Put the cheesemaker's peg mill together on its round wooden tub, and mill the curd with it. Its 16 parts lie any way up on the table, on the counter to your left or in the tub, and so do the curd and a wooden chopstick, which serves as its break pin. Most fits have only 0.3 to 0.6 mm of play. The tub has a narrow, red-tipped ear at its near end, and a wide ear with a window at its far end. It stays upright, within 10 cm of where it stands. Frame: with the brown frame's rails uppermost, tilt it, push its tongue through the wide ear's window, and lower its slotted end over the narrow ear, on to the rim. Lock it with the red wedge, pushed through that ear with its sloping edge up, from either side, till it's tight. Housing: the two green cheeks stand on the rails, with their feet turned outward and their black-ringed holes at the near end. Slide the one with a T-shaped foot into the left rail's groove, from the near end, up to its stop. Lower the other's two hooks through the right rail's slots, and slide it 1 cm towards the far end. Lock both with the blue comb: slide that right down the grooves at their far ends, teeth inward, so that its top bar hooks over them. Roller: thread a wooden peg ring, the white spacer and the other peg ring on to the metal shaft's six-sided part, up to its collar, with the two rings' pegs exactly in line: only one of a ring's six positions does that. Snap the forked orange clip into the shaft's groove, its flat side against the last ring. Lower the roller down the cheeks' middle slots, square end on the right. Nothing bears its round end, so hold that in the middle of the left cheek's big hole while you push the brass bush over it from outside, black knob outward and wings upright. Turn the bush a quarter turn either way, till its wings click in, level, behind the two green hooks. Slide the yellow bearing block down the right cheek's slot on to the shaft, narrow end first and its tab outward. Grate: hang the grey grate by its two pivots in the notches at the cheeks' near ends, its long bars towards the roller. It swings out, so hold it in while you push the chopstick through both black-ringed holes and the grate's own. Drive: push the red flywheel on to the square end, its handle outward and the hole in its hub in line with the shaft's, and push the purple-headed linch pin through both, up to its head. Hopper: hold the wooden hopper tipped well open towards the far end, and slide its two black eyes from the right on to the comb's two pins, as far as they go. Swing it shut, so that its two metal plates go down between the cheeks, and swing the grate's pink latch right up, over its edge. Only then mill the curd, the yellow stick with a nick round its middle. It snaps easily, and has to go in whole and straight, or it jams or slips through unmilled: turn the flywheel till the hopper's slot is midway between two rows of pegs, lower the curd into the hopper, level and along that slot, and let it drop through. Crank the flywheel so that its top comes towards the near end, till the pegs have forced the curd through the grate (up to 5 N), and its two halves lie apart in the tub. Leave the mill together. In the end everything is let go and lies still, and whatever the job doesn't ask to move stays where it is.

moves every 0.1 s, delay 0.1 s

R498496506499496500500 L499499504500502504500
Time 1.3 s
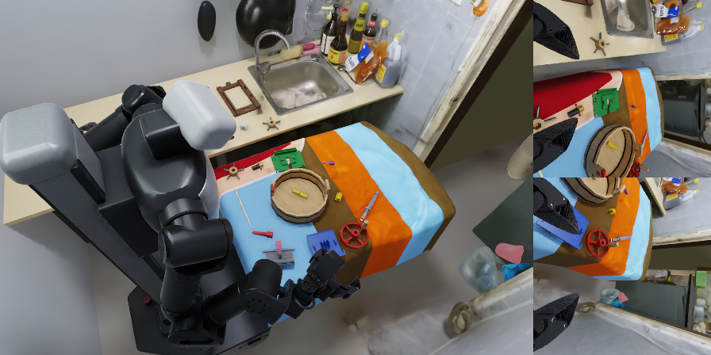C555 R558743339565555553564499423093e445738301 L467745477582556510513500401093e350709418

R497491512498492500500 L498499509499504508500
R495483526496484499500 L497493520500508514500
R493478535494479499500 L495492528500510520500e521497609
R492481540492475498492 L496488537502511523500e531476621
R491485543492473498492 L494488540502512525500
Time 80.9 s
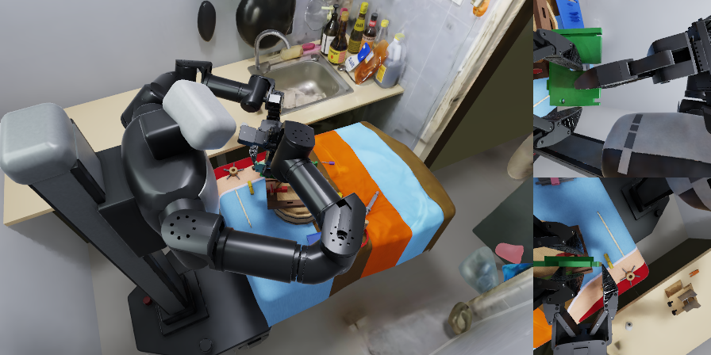C555 R495729419476592532519472594027e533663316 L494729418481527405402495518061e422700494

R500500500500500500478
R500500500500500500493
R500500500500500500493
R500500500500500500493
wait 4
L500500500500500500514
L500500500500500500511
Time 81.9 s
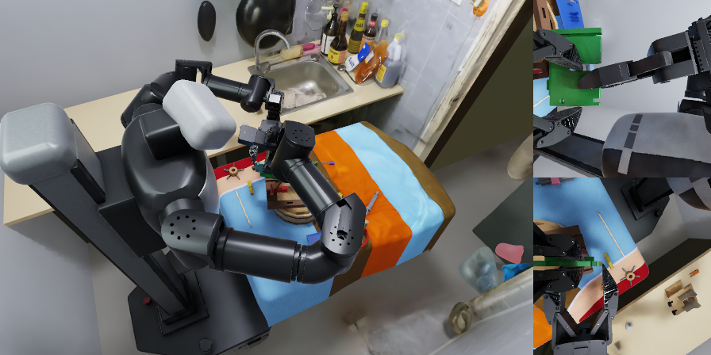C555 R495729419476592532519472594008e533663316 L494729418481527405402495518061e422700494

L500500500500500500510
hold
hold
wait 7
L501498507
L502496513
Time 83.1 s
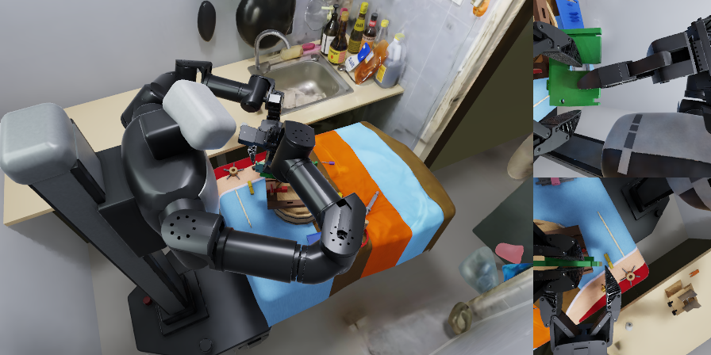C555 R495729418476592532519473594008e533663316 L494729418481527405402495518071e422699494

L505493522
L506492527
L494500523500493509500
L481507516500488517500
R507503496497498500493 L472519509501486523505
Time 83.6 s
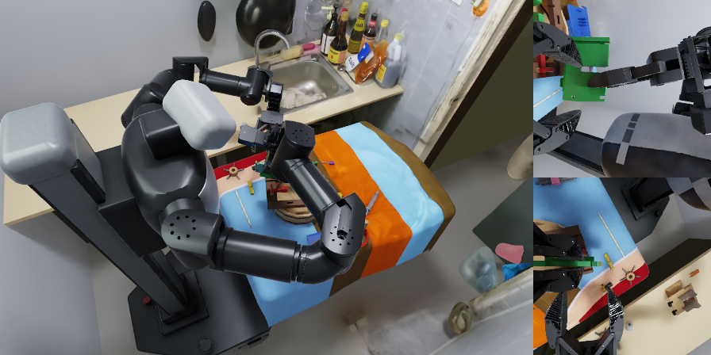C555 R495729418476592532519473594008e533663316 L493728428485525404402487512071e419696496

R515506492495495499493 L471524503502485524505e465476509
R532513485490491498493 L471533499505484523512e466475507
R543518478485487497493 L471539499507483522510
R548519479484488497493 L475548496510482514516
R543517481486489499493 L478557494513482506512
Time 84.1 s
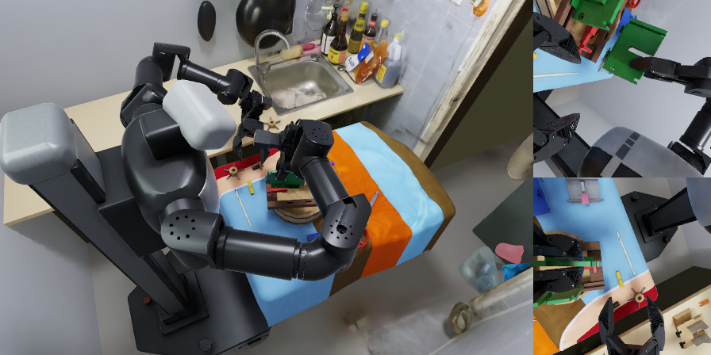C555 R508734411474596511501489599008e533663318 L482743429506531405414453480082e402686499

R528517489491494500493e501511512 L485558491513485494508
R514519495496498500493e500512507 L491557489513487485500
R502518498 L498551487511489482500
R501516499 L501547487508491482500
R499510499 L504535490505494486500
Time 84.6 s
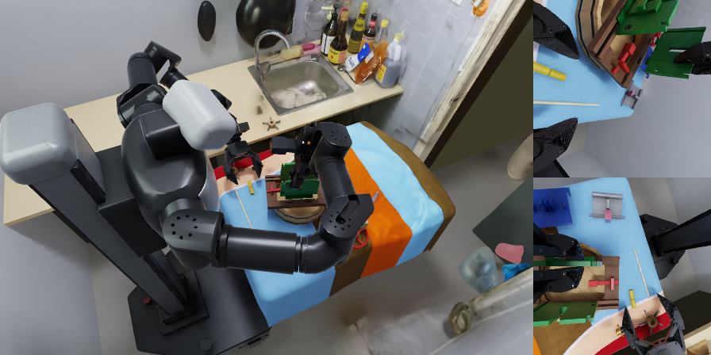C555 R518742407475597499492499600008e534666323 L481771426539546420417481448092e393685498

R499504499 L501527492503496491500
L502513497501498495500
L498506498
hold
hold
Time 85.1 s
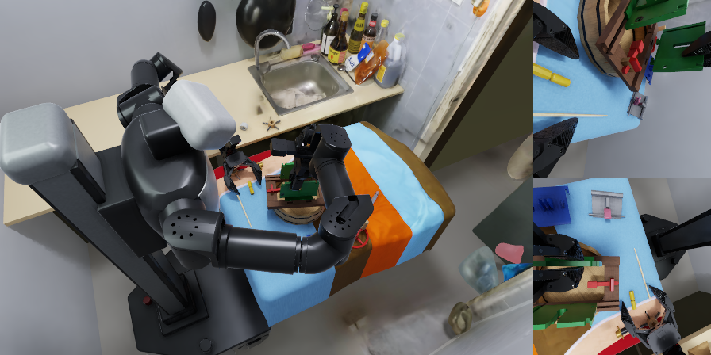C555 R517744407474597498492500600008e534667323 L482779423548544424418493444092e394692496

hold
R501504500
R501507499
R501508499500501499493
R501506499
R500503499
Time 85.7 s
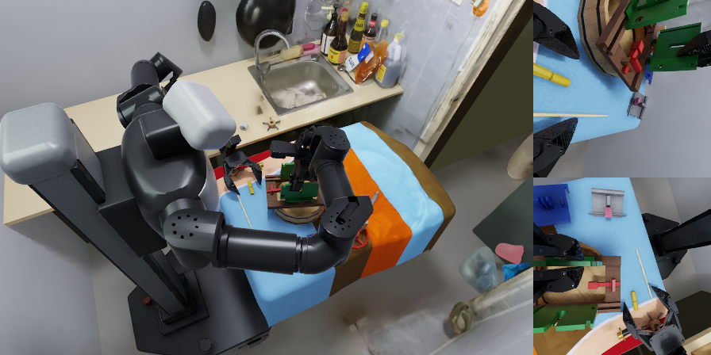C555 R518746406475597499493499600008e534668323 L482779423548544424418493444092e394692496

R500503499
R500503500
R500504500
R500504500
R500503500
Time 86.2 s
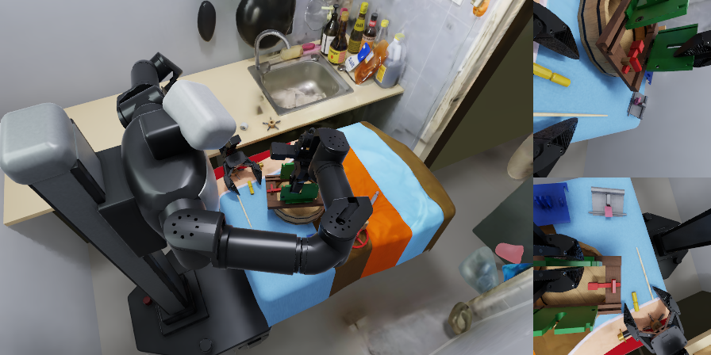C555 R518748406475597499493500600008e534669323 L482779423548544424418493444092e394692496

R500503500
hold
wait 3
R500502500
R500503500
R500504500
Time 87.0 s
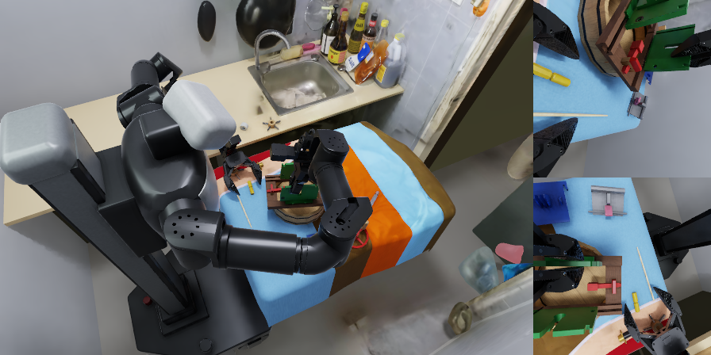C555 R518749406475597499493500600008e534669323 L482779423548544424418493444092e394692496

R500504500
R500503500
hold
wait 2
R502501500500500500509
R504501500
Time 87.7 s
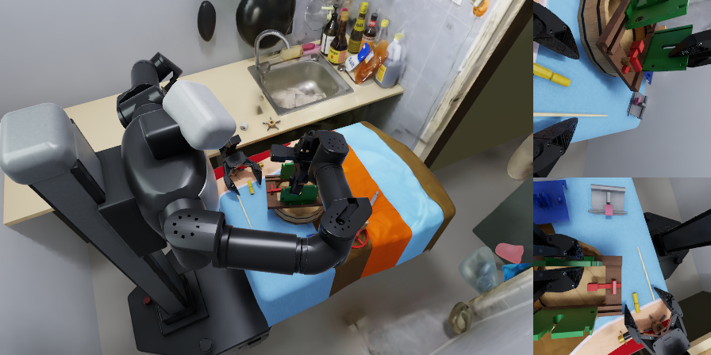C555 R518750406475597499493499600008e534670323 L482779423548544424418493444092e394692496

R506501500
R508501500
R509500500
R507500500
R505500500
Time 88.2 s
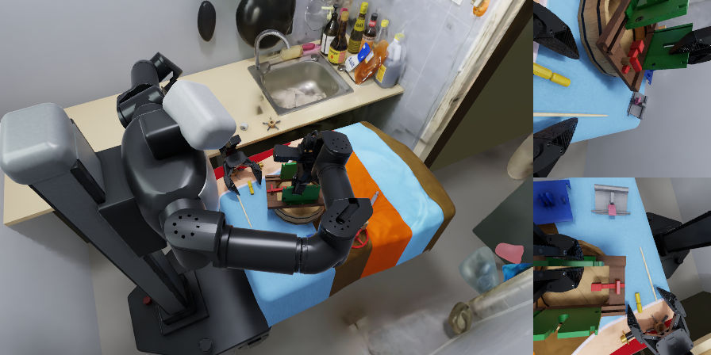C555 R520751406475597499492499600008e534670324 L482779423548544424418493444092e394692496

R502500500
hold
hold
R501500500500500500514
R501500500500500500509
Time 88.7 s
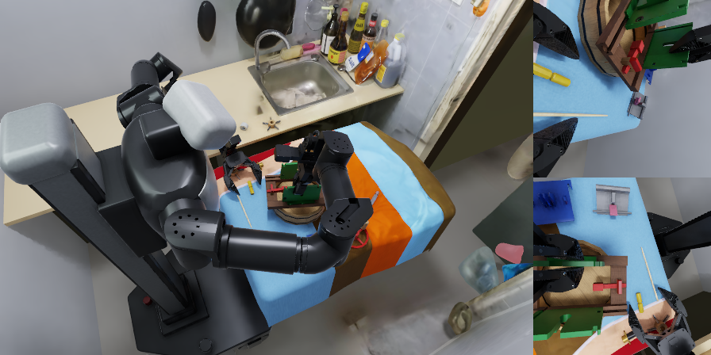C555 R521751407475597499493499600009e534670324 L482779423548544424418493444092e394692496

R500499500500500500506
hold
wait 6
R501494500 L499492501499497501500
R503489500 L497484501498495501500
R505486501 L493471501497490502500
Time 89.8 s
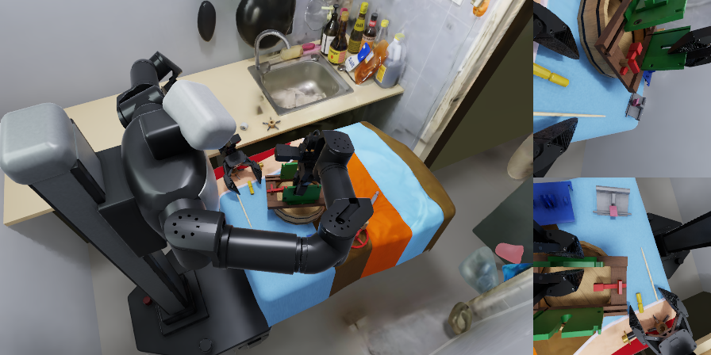C555 R521749406475597498493500600017e534670324 L482777424550543425419492442092e393690496

R505486501 L492460500495486502500
R505487501 L492456497493483503463
R504488500 L495457495492481505463
R504489500 L499459491492482506460
R504489501 L504460488493482507464
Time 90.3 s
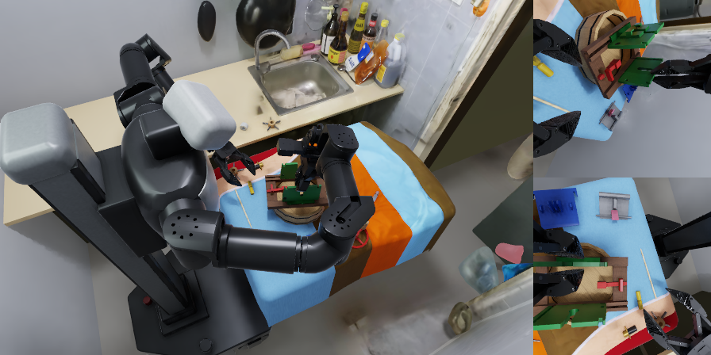C555 R523743406475597498493500600017e534667323 L481758424569539439441481422066e386674497

R503494501 L515469481498485509460
R502498501 L524475475502489511460
R505493496501504501500 L535485472507496508463
R509486492501508501500 L539497470511503506477
R512481490502509501500e499488481 L538505475510505503491
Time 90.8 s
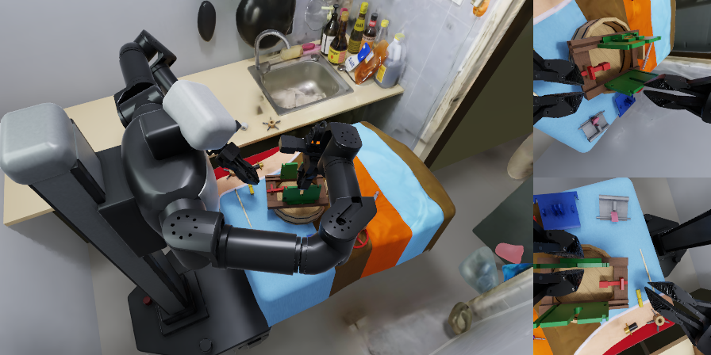C555 R525739406474597500497499600017e534666322 L490751415570556456464475410005e390676498

R511481491502508502500 L536507481508505501500
R508490494501505501500 L530514487506502501500e542532496
R503497498 L527513488504502500500e538523495
L518514490
L516511493
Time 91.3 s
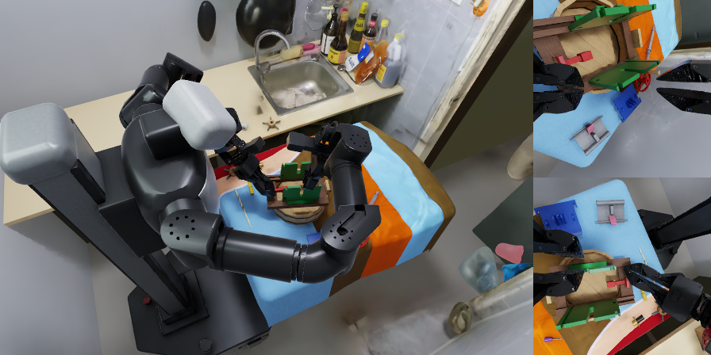C555 R528734403473596504506497600017e533662316 L505757406565563459459483410000e409696496

L509507497
L503503500
hold
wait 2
L502500502
L504500502
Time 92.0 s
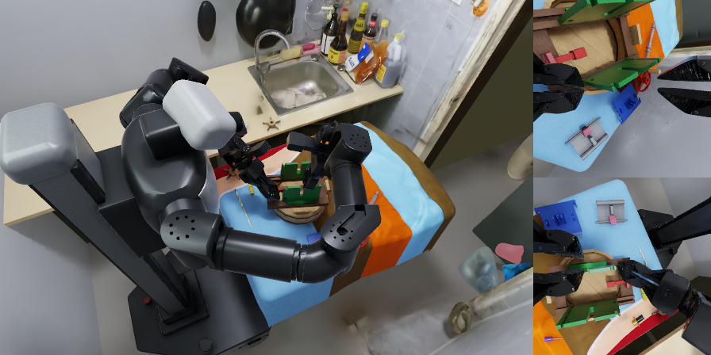C555 R528734403473596504505497600017e533662316 L508760405565563459459484410000e413700495

L505500501
L506499500
L506499501
L507499501
L505499501
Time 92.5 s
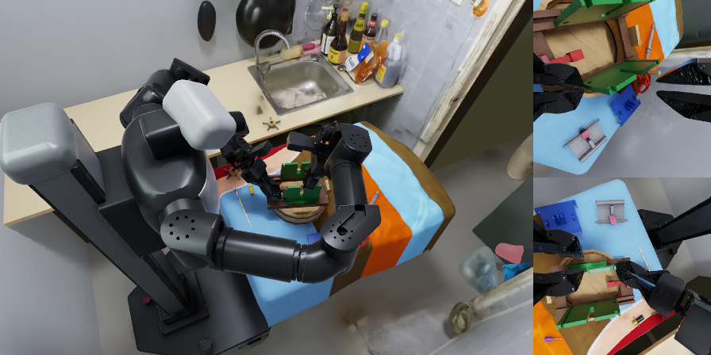C555 R528734403473596504506497600017e533662316 L510760405565564459459484410000e414700495

L503498501
L502498501
L502498501
L502498501
L502498501
L502498501
L502499501
L502499501
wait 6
R502501496500504499500 L495496502
R504501492499508498500 L489493504
R508503483497515497512 L480484507
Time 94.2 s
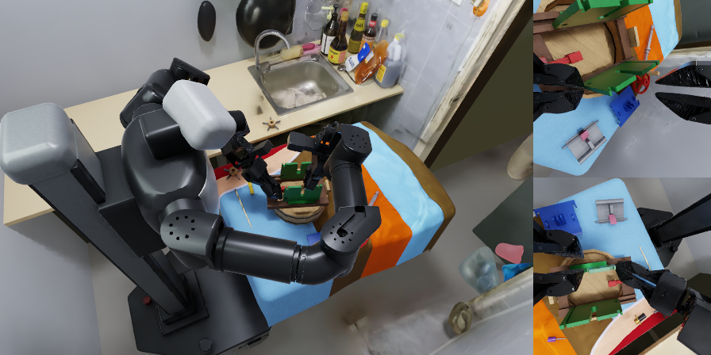C555 R529734402474596506510497599017e533662314 L510759407566563459459484410000e413699495

R511506478496521496512 L471480507
R512510475495523496520 L476480504
R510513475495523496515 L481483499
R510516475496523496533 L488491497
R510517475496523497527 L493498497
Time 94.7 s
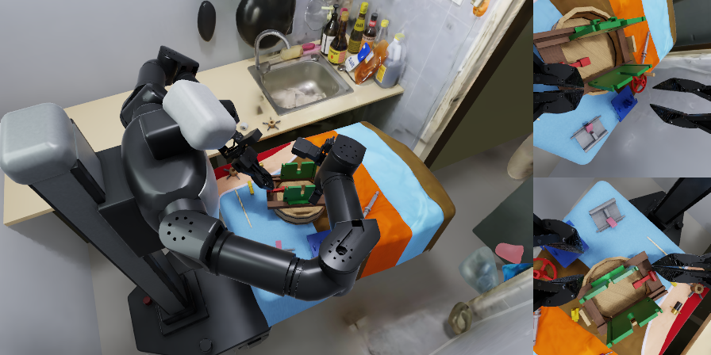C555 R536738392484598508548501588039e531660304 L502750410566563460459485410000e405690498

R511521473495525497530e497512488 L495502496
R512525473495525496518e498516491 L495502496
R509529474496525496511 L494502496
R510530474495526496500 L494502496
R509532475495524497500 L494502496
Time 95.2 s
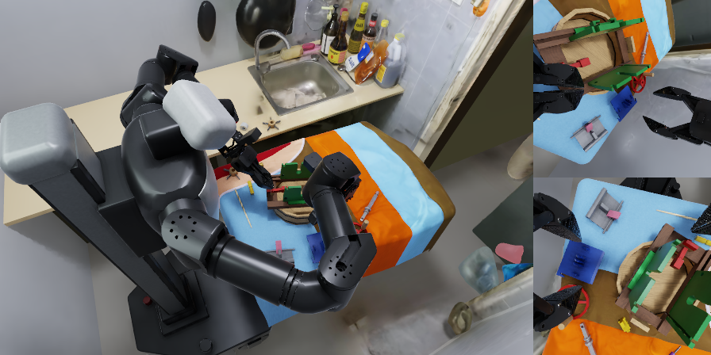C555 R544749378496600505583501555072e530666299 L502749410566563460459485410000e405689498

R508534477496523498500 L495502496
R505528483497517499500 L495502496
R502521489498511499500 L496502497
R500511496499505500500 L496502497
R497505499 L496502497
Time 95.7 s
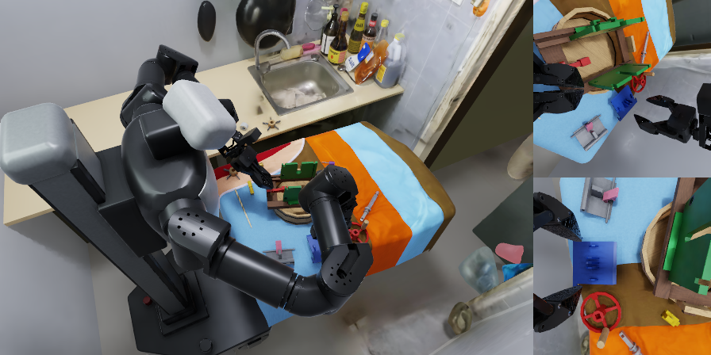C555 R549762369501600500596499527073e530675300 L502749410566563459459485410000e405689498

R498501500 L496502497
R498501500 L497502498
R498501500 L498501499
R498501500
R498501500
R498501500
R498501500
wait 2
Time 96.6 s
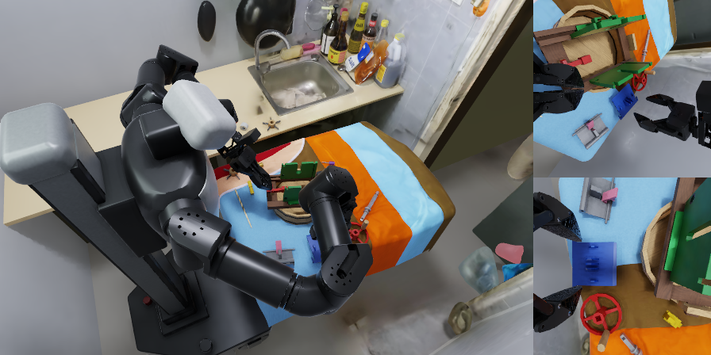C555 R548762369500600500597500526073e530676300 L501749409565563459459484410000e405689498

hold
hold
R500509501500500500475
R500517503500500500475
R499522502500500500480
R499522502500500500492
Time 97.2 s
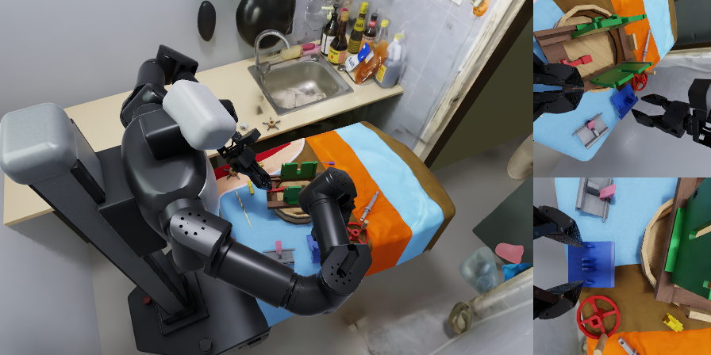C555 R548767370501600500596500526053e530678301 L501749409565563459459484410000e405689498

R500520501
R501518500
R501514499
R500512499
R500507499
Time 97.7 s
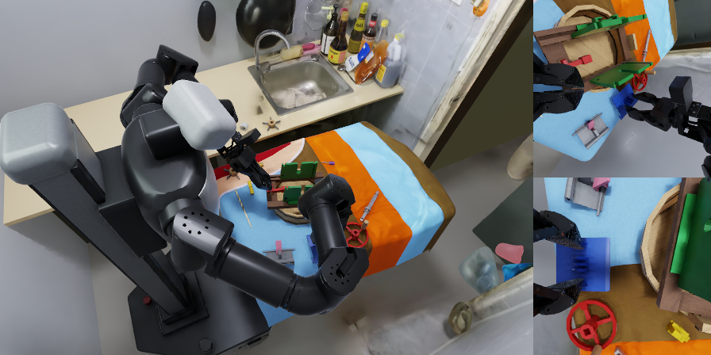C555 R548775371500600500596500526049e529683302 L501749409565564459459484410000e405689498

R500503499
R501501499500500500460
R501500499500500500460
R501500499500500500460
R502500499500501500475
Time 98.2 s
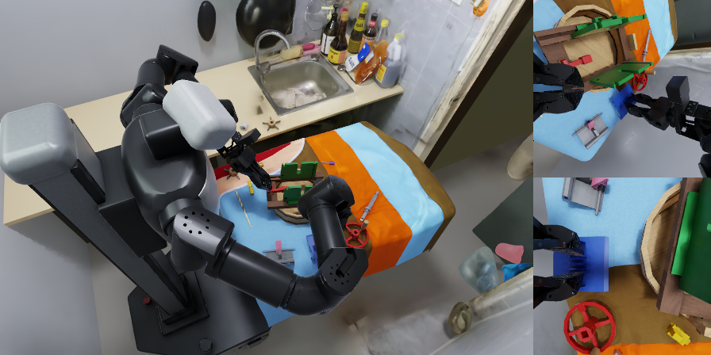C555 R548776371500600500596500527026e529684302 L501749409565564459459484410000e405689498

R502500499500501500475
R501500499500500499475
hold
hold
R502500499
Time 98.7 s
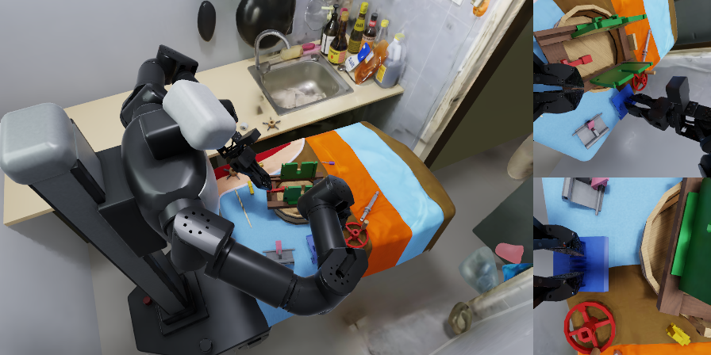C555 R547776371500600500596500526026e529684302 L501749409565564459459484410000e405689498

R502500499
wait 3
R501495499
R501489499
R501476501501501501490
R501467502502502502490
R504467507507507505490
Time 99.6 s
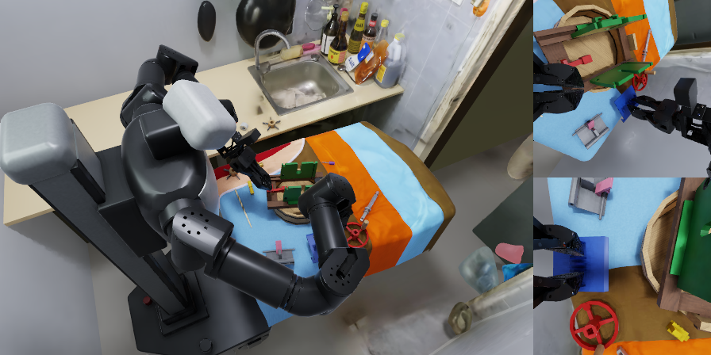C555 R547770370499600500597501525026e529682300 L501749409565564459459484410000e405689498

R503471510512512509490
R504477510514516513490
R504480510515517514490
R504480511516518515490
R504479511517518515490
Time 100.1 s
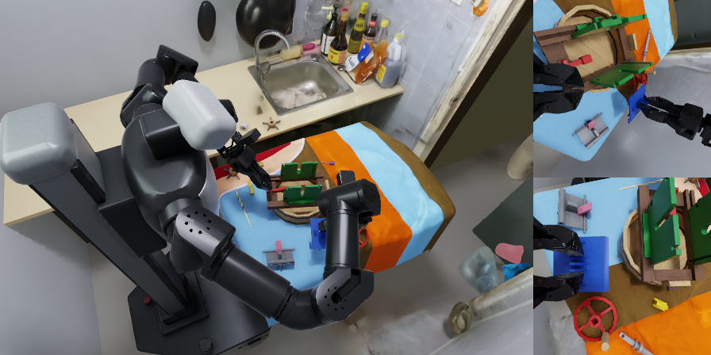C555 R548757375482595524598518504026e526682293 L501749409565564459459484410000e405689498

R505478512517518515490e490506483
R505478511517519515490e490505484
R506478510517519515490
R505479509516518516490
R505479509516518516490
